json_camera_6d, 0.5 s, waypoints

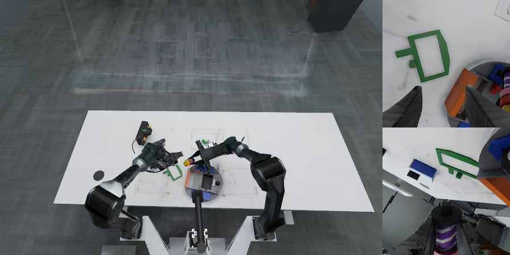R 4 166 1009, -83 39 39, 38 92 -10, 19. L -100 178 980, 22 39 89, 91 -41 -5, 42. Camera 1059, -2 -53 -85
{"right": {"position": [0.004, 0.166, 1.009], "rotation": [0.395, -0.070, 0.916, 0.384, 0.918, -0.095], "gripper": 0.019}, "left": {"position": [-0.100, 0.178, 0.980], "rotation": [-0.344, -0.826, 0.446, 0.912, -0.406, -0.048], "gripper": 0.042}}

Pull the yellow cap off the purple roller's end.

{"right": {"position": [0.006, 0.148, 1.025], "rotation": [0.441, 0.189, 0.877, 0.201, 0.932, -0.302], "gripper": 0.000}, "left": {"position": [-0.076, 0.134, 0.938], "rotation": [-0.205, -0.889, 0.411, 0.900, -0.336, -0.278], "gripper": 0.051}}
